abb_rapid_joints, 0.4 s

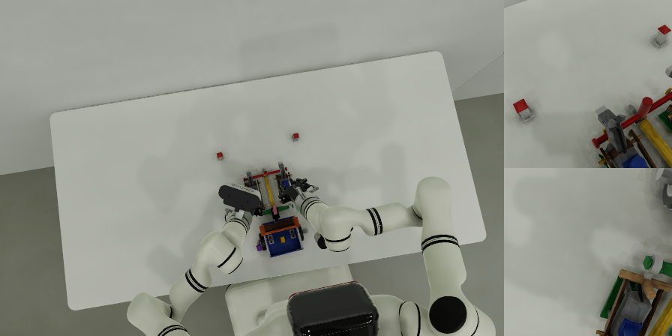R joints 58 101 -143 -106 29 83 -109, 355 -45 111, 46 15 -88, -33 95 -1, 23. L joints -29 -108 124 108 -25 -78 -29, 344 62 99, 40 -28 -87, -55 -83 1, 27. Camera 222 81 1385, 16 -3 -99, -25 -97 -1
T_ROB_R: MoveAbsJ [58.5,101.1,-143.0,-106.3,29.4,83.1,-108.8], vmax, fine, tool0;
T_ROB_R: g_MoveTo 23.1;
T_ROB_L: MoveAbsJ [-28.6,-108.0,124.0,108.0,-24.8,-78.5,-29.1], vmax, fine, tool0;
T_ROB_L: g_MoveTo 26.9;

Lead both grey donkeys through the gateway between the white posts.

T_ROB_R: MoveAbsJ [56.2,103.8,-145.2,-105.9,24.5,84.4,-104.0], vmax, fine, tool0;
T_ROB_R: g_MoveTo 23.9;
T_ROB_L: MoveAbsJ [-29.4,-111.0,124.3,106.8,-20.1,-80.4,-33.1], vmax, fine, tool0;
T_ROB_L: g_MoveTo 26.4;
